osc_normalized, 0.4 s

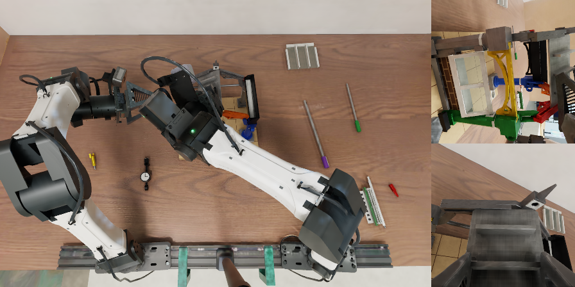R 396 53 224, 86 -21 -47, 6 -86 50, 50. L 394 206 165, 25 -91 -32, -8 -35 93, 90. Camera 62 32 784, 33 -1 -94, 0 -100 0

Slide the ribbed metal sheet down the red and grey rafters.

[0.001, 0.032, -0.024, -0.007, 0.008, -0.001, 0.82, 0.000, 0.000, 0.005, 0.000, -0.008, 0.000, -0.95]
